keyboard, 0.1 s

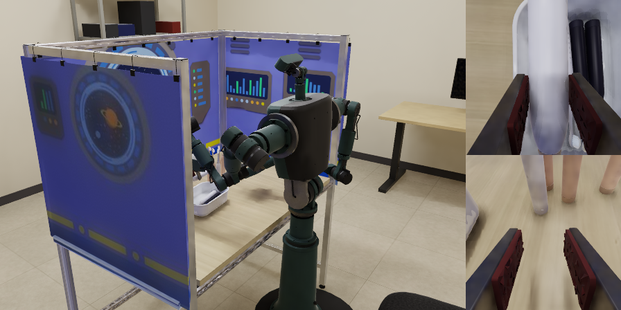R 29 808 1901, -78 53 34, 46 11 88, 26. L -168 745 1752, 23 90 37, 85 0 -52, 23. Camera 885, 0 34 94, 100 0 0

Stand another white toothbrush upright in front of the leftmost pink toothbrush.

R> d22 r9 w11 i2 q2 j1 x1 L> x23
